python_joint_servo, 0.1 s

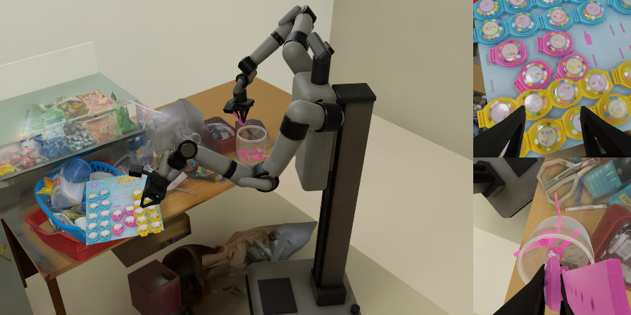R joints -59 107 -82 -132 26 38 -45, 203 -352 226, -8 14 -99, 80 -58 -15, 10. L joints -13 -6 -2 -109 -24 85 -26, 595 156 232, 60 -10 -79, -13 -99 2, 50. Camera 427 1519 1322, -9 -82 -56, -99 11 0
right.servo_j([-1.033, 1.874, -1.424, -2.301, 0.452, 0.664, -0.785])
right.gripper.move(0.010)
left.servo_j([-0.224, -0.103, -0.036, -1.898, -0.419, 1.477, -0.447])
left.gripper.move(0.050)

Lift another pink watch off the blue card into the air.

right.servo_j([-1.021, 2.014, -1.539, -2.314, 0.315, 0.559, -0.676])
right.gripper.move(0.000)
left.servo_j([-0.415, -0.206, 0.112, -1.535, -0.461, 1.400, -0.385])
left.gripper.move(0.051)
